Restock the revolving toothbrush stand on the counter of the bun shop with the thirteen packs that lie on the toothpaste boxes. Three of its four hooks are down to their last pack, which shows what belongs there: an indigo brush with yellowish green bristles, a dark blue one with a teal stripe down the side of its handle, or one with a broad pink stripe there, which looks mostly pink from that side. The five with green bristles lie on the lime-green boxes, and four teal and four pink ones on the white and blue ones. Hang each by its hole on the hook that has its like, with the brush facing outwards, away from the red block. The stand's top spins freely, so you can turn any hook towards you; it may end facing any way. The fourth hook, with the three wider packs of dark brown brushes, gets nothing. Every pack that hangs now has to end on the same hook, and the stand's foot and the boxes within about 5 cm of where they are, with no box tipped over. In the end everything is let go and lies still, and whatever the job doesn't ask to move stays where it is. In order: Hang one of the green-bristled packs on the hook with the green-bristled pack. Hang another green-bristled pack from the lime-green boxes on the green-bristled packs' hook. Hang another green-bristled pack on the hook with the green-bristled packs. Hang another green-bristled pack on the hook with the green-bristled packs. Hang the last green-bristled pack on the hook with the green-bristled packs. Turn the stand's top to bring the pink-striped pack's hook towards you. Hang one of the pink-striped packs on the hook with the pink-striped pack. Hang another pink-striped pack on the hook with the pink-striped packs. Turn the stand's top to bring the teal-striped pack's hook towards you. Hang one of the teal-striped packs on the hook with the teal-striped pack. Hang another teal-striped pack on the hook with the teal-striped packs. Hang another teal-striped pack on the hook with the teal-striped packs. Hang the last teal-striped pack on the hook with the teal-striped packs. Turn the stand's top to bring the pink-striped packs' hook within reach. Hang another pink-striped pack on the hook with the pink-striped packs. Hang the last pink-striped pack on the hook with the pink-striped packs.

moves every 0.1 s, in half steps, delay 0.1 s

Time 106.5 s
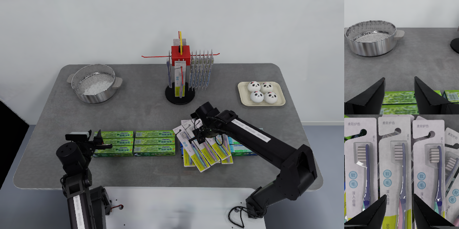C556 R528703360482594529586501551030 L420678356501538593600499499033

R490524509501494503500
R491520507
R493518506
R493520506
R493518506
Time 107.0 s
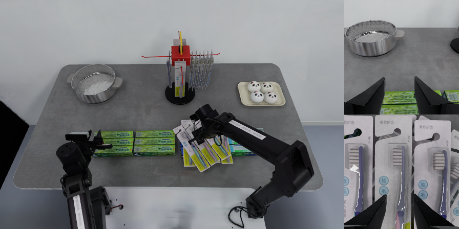C556 R527708362480594529585501553030 L420678356501538593600499499033

R494518504
R492518503
R492514503
R495510502
R496506499
